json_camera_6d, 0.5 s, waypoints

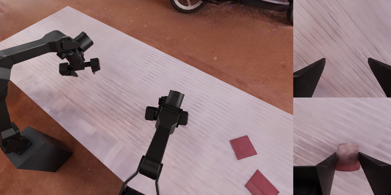R 92 86 708, 6 5 100, 99 13 -7, 42. L -328 -126 767, -4 35 94, 98 -18 11, 85. Camera 698, 0 -50 -86
{"right": {"position": [0.092, 0.086, 0.708], "rotation": [0.134, -0.990, 0.043, 0.989, 0.131, -0.067], "gripper": 0.042}, "left": {"position": [-0.328, -0.126, 0.767], "rotation": [-0.206, -0.920, 0.334, 0.978, -0.179, 0.111], "gripper": 0.085}}

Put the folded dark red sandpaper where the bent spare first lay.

{"right": {"position": [0.140, 0.110, 0.719], "rotation": [0.174, -0.984, 0.035, 0.981, 0.170, -0.096], "gripper": 0.037}, "left": {"position": [-0.328, -0.125, 0.767], "rotation": [-0.207, -0.919, 0.335, 0.977, -0.179, 0.112], "gripper": 0.086}}
